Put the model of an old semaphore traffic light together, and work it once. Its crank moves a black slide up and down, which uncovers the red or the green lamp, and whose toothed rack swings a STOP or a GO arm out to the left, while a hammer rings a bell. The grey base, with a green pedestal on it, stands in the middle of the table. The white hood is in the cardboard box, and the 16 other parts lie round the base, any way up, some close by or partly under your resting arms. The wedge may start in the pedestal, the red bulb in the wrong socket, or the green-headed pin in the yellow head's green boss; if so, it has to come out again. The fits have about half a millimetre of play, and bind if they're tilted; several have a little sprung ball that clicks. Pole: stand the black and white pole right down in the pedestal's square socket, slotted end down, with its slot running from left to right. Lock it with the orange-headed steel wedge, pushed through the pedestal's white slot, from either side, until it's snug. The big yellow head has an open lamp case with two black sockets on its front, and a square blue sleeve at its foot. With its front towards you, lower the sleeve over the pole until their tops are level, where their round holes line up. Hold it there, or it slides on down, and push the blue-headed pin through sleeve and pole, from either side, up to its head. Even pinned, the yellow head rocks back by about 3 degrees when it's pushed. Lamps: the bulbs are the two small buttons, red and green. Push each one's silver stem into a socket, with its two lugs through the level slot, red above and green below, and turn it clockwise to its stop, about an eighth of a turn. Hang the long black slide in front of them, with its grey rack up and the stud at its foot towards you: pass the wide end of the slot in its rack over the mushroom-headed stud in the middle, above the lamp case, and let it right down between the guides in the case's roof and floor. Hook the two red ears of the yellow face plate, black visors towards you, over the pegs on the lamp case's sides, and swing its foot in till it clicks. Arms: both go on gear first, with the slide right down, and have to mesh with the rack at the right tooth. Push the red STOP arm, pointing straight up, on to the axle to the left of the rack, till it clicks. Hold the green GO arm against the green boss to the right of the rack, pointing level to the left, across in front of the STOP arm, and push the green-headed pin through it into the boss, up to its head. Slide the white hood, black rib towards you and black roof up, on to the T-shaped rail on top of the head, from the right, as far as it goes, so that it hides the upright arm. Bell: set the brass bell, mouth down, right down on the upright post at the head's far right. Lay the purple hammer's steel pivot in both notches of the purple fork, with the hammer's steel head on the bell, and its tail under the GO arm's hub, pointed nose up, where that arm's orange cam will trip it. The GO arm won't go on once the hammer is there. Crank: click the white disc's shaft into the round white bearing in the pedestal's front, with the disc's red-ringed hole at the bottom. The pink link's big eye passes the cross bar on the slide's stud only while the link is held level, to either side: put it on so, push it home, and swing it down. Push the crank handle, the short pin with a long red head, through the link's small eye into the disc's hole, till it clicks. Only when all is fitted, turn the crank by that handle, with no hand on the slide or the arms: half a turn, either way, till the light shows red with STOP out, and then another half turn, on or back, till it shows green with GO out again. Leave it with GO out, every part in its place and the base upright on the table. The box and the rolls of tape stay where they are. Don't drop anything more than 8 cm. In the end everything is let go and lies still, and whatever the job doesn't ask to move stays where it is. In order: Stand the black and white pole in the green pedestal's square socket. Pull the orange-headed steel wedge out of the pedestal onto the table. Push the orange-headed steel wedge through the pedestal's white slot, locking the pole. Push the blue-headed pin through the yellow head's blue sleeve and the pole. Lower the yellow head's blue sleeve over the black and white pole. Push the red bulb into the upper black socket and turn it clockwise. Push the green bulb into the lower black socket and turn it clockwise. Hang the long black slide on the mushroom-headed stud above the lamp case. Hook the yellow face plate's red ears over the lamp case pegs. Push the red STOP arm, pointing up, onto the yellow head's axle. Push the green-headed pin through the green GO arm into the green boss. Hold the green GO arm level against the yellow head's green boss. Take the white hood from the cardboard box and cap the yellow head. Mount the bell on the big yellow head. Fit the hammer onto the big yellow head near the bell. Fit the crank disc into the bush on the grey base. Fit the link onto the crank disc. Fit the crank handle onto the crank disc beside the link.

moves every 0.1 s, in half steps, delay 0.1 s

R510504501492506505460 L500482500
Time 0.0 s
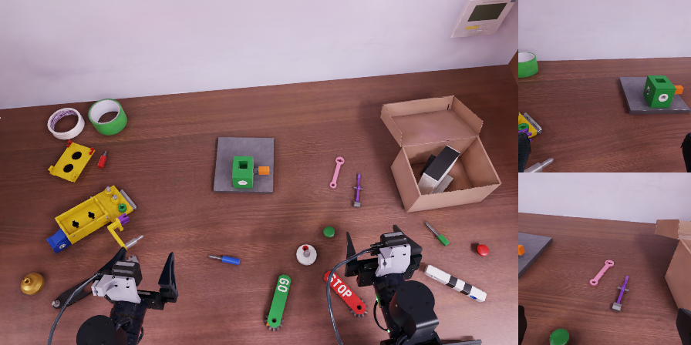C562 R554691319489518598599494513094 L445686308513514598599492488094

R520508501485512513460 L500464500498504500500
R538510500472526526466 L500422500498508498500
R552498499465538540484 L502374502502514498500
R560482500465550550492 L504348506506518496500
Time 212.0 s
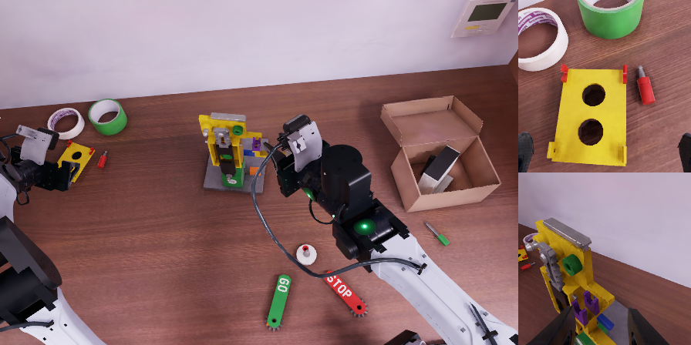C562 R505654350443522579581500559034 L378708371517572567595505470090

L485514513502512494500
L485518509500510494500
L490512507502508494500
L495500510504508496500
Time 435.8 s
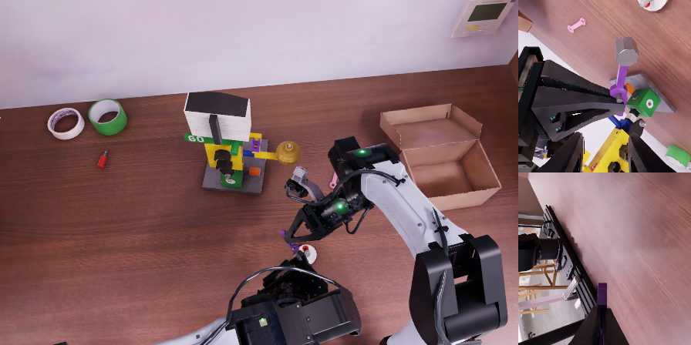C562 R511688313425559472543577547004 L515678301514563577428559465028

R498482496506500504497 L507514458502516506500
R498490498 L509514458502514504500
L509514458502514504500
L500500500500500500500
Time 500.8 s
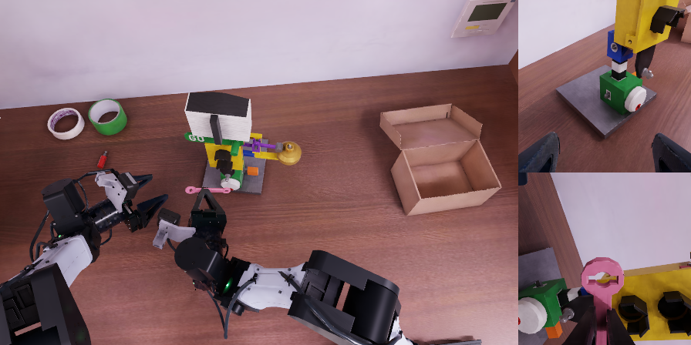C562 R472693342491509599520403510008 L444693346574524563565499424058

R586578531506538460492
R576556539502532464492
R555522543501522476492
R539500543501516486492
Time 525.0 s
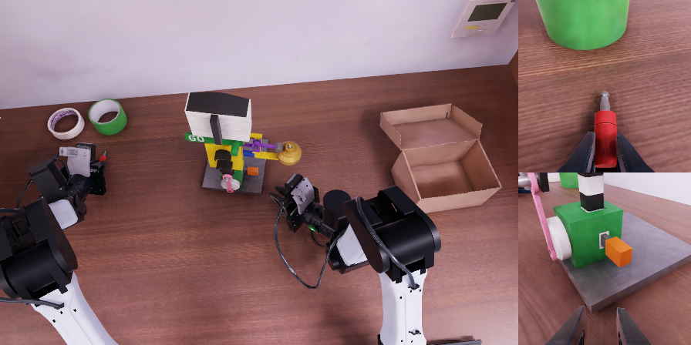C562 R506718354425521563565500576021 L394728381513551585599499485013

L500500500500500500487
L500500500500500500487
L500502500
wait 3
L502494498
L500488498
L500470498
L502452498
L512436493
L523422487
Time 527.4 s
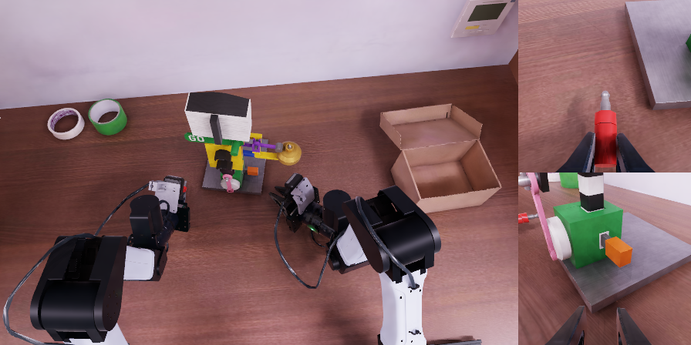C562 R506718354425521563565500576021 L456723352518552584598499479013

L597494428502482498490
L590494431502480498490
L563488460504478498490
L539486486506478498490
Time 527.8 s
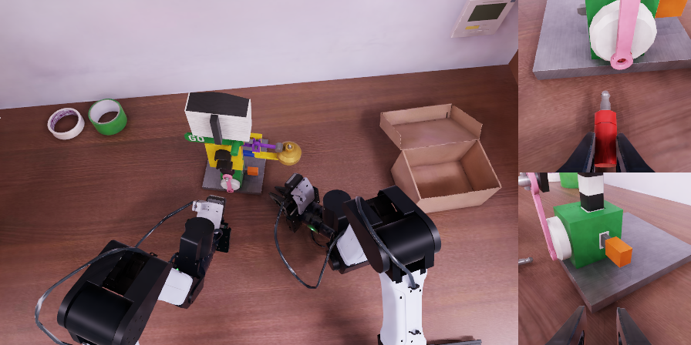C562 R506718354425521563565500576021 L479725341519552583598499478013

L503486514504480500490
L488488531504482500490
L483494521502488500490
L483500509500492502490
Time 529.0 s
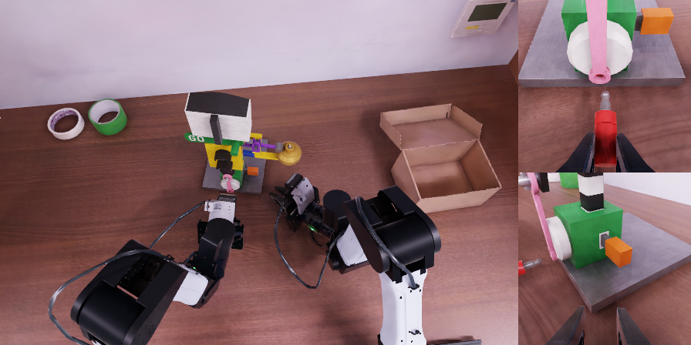C562 R506718354425521563565500576021 L479723344511550586599500487013

hold
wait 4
L500496500
hold
hold
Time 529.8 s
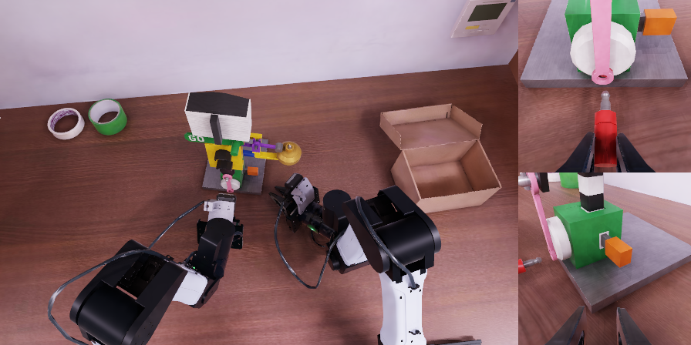C562 R506718354425521563565500576021 L479723344511550586599500488013

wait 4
L500502502
L500502506
L499504510502500500490
L503504512
L505504510
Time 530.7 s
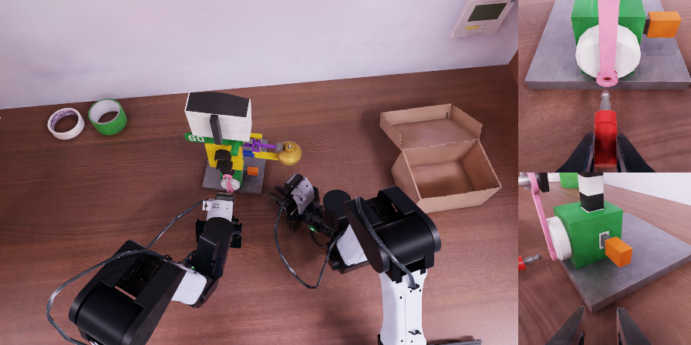C562 R506718354425521563565500576021 L478723345510550586599500489013

L505506508
L505506508
L507506508
L507506508
L506506506
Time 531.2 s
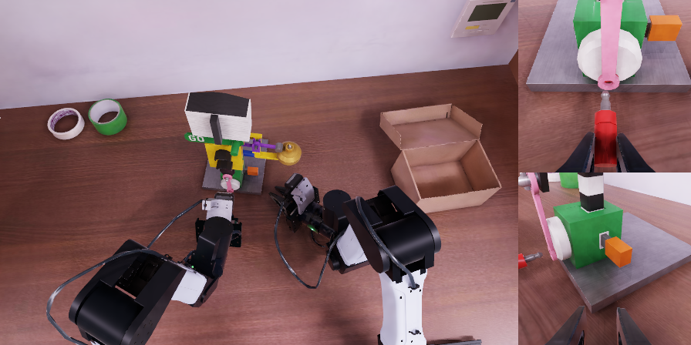C562 R506718354425521563565500576021 L478722346510549587599499489013

L504506504
L504502502
hold
hold
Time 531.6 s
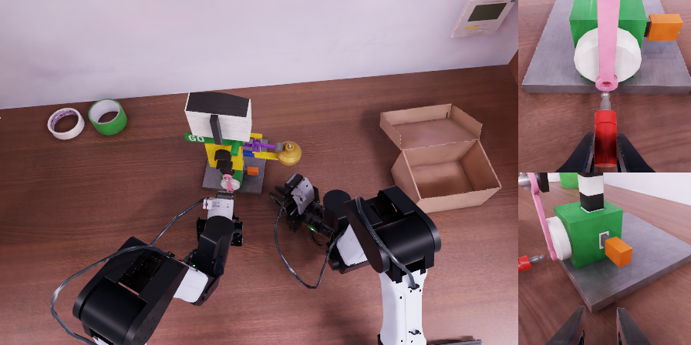C562 R506718354425521563565500576021 L479723346510549587599499489013

hold
hold
L502500502
L502500504502500500490
L502500506
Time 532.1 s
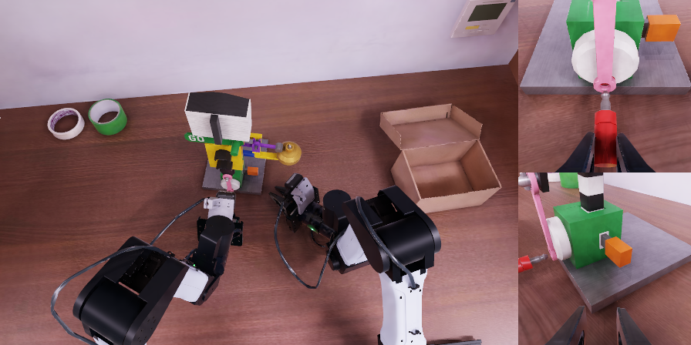C562 R506718354425521563565500576021 L479723346511549587599499488013

L500500506
L500498506
L500498506
L498502504
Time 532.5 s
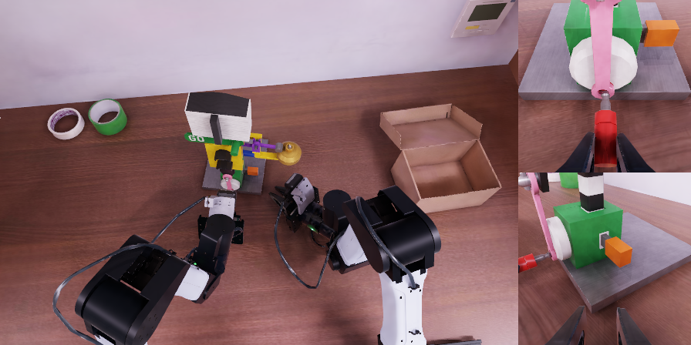C562 R506718354425521563565500576021 L480722348511548587599499488013

L498504502
hold
hold
hold
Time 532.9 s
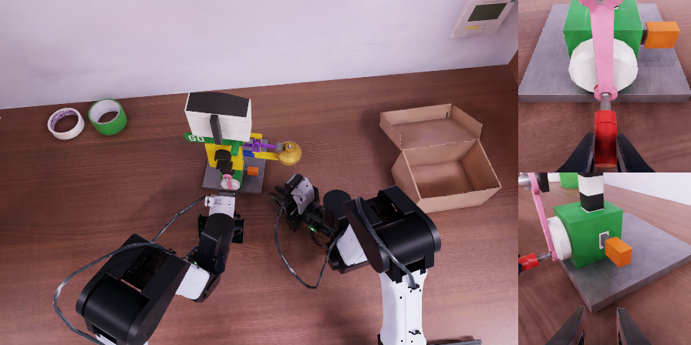C562 R506718354425521563565500576021 L480723348511548587599500488013

L502502498
L506500496
L504500500
L500500502
L500500504
L502500504
hold
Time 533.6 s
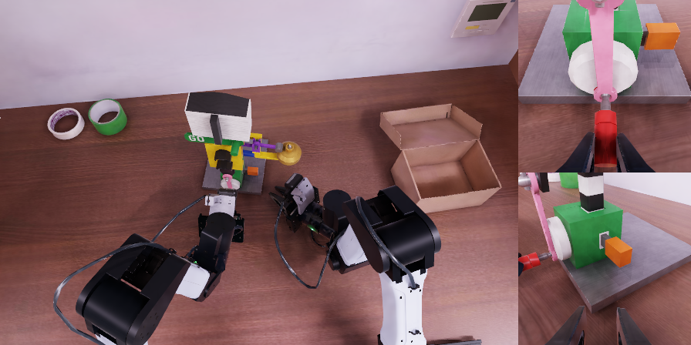C562 R506718354425521563565500576021 L480723348511548587599500488013

hold
hold
hold
L500500504
L500500506
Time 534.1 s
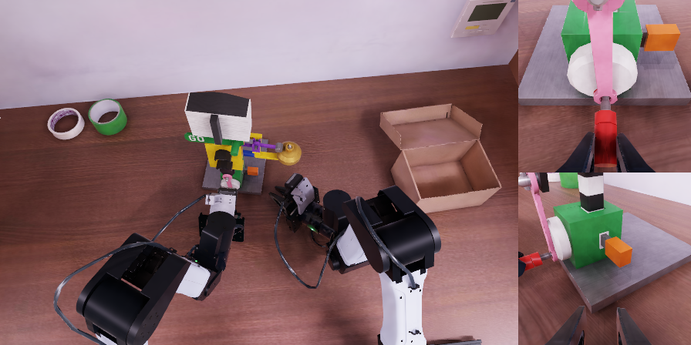C562 R506718354425521563565500576021 L480723349511548587599500488013

L501500510
L503502512
L503500512
L501502512
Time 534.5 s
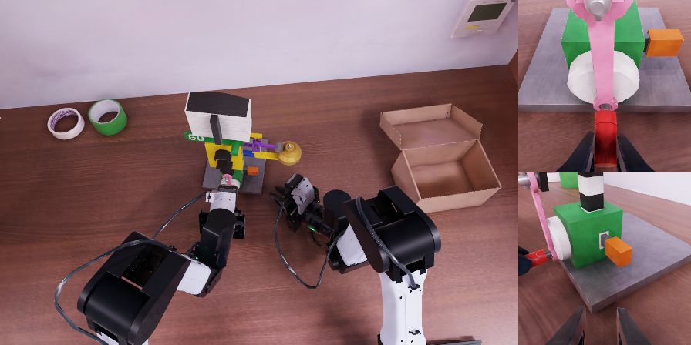C562 R506718354425521563565500576021 L480722351510548587599500489013

L502500508
L502502504
L500502500
hold
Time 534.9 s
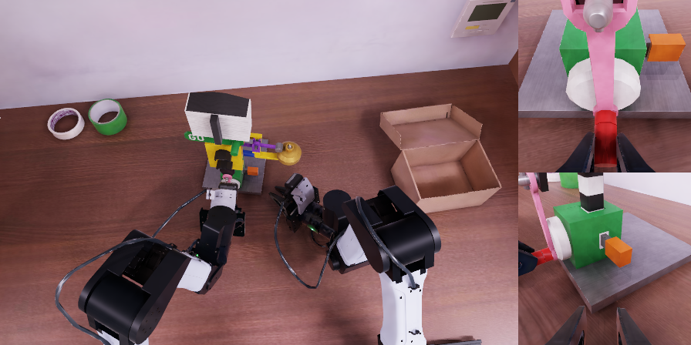C562 R506718354425521563565500576021 L480722352510548587599500488013

L480510497496494504508
L460520494492488507500
L440528490487482513500
L423536485483476517500
L420524491489474515500
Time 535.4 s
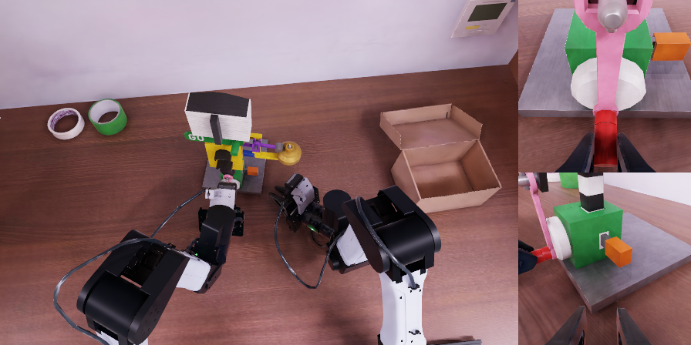C562 R506718354425521563565500576021 L479723352509550586599501489014

L416512495495472514500
L416502499499470512500
L412492501501468512500
L412482503505468510500
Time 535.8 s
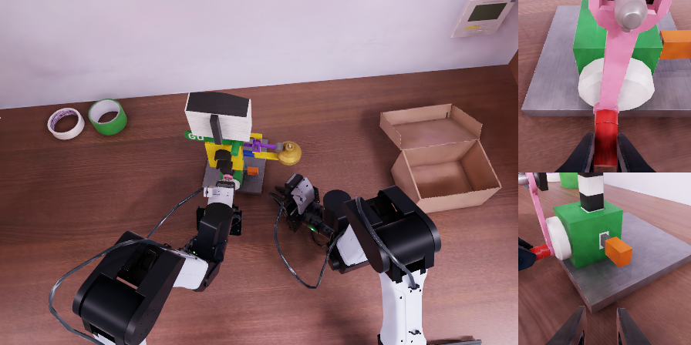C562 R506718354425521563565500576021 L478722352509551586599501489014

L414470505509468509500
L421460507512468507500
L427450510514470505500
L439442510516472503500
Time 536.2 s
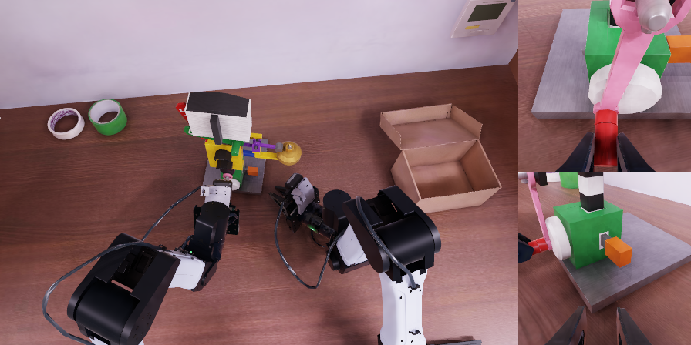C562 R506718354425521563565500576021 L476721352509550586599501489014

L451432513518476501500
L463426514520480499500
L475420514520484495500
L487420515520488493500
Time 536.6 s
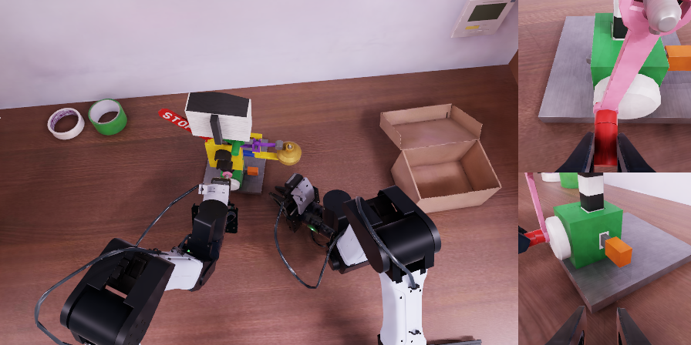C562 R506718354425521563565500576021 L476718352510550586599500489014

L499418514520492493500
L509422513521494491500
L519422515521498491500
L525428518519500491500
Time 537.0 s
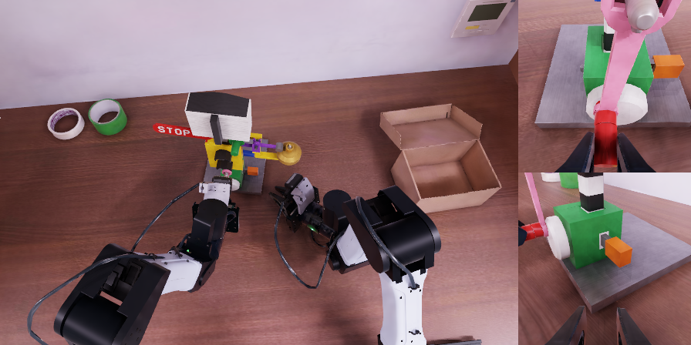C562 R506718354425521563565500576021 L478716352512549586599499487014

L529430516517502491500
L535434510515504489500
L542436509515506489500
L538438508515504489500
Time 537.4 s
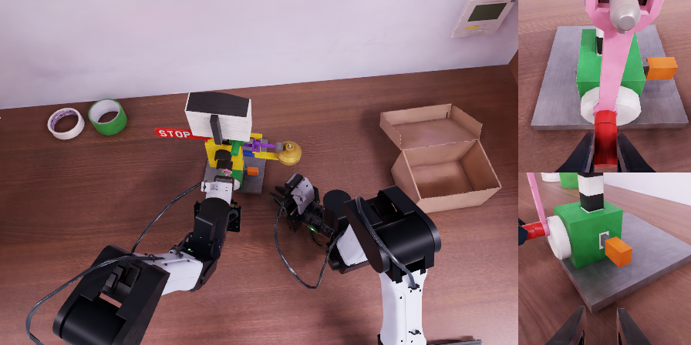C562 R506718354425521563565500576021 L480715352513550586599500485014

L536442506515506489500
L538444508515506487500
L543444511513508487500
L547446511513510487500
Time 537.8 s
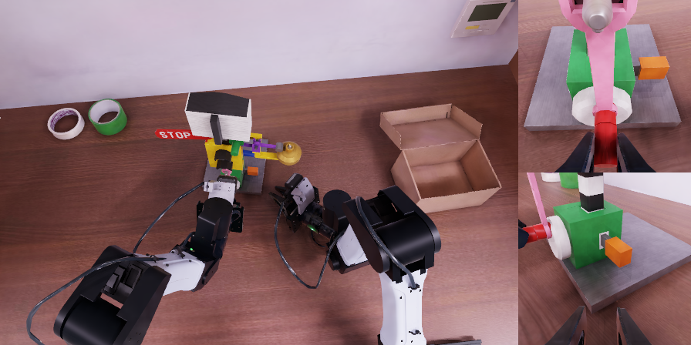C562 R506718354425521563565500576021 L480715352513550585599500485014

L549446513513510487500
L547446513513510487500
L545446513513508487500
L545446513515508487500
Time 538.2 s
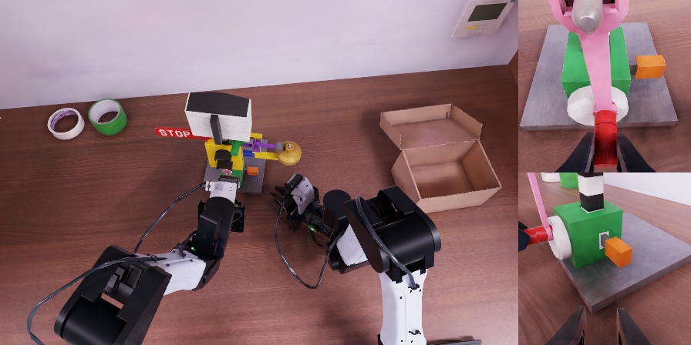C562 R506718354425521563565500576021 L481715351513551585599500485014

L543446511515508485500
L500500500500500500500
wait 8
L500500500
hold
hold
hold
hold
hold
hold
L522498495500506496500
L547494491500514492500
L567492488501520488500
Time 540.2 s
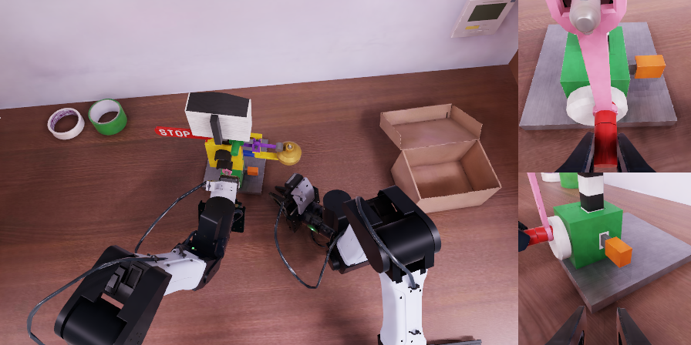C562 R506718354425521563565500576021 L482716351514551585599500484014

L587486487501526486500
L581498487497524486500
L577508487495524488500
L571518482493524490500
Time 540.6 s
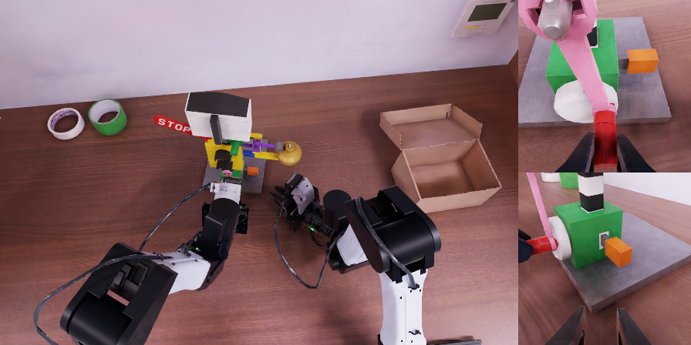C562 R506718354425521563565500576021 L483718351513552584599501484014

L565524478491524489500
L554532475489522491500
L544540475486518493500
L534546472486516495500
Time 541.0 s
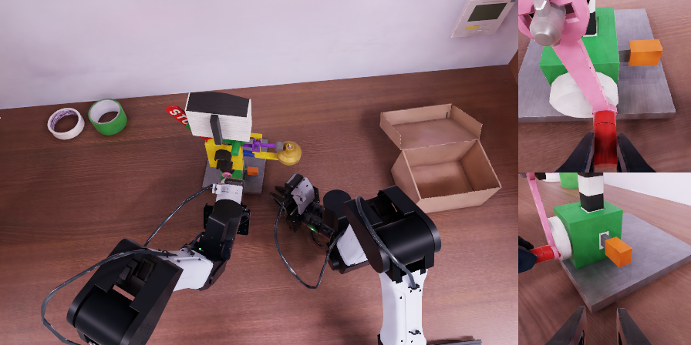C562 R506718354425521563565500576021 L483720351511553584599502486014

L524554469484512497500
L512558467484510499500
L500562464482506501500
L486564463482502503500
